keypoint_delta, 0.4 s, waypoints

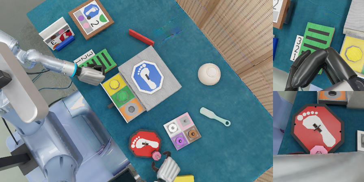R 104 1141 -124, -46 72 51, 76 2 65, 53, tips -25 84 127, -41 126 148, -39 76 93, -50 75 74, -64 75 60. L -174 1080 290, 7 86 51, 76 29 -59, 33, tips 12 93 122, 34 117 149, 30 71 85, 43 79 70, 57 75 56. Camera 1217, 0 99 17, 100 0 0

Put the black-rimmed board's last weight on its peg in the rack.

R492534508525501521476500478t502503495i500492498 L500500500505502496495498503t500501499i500500500
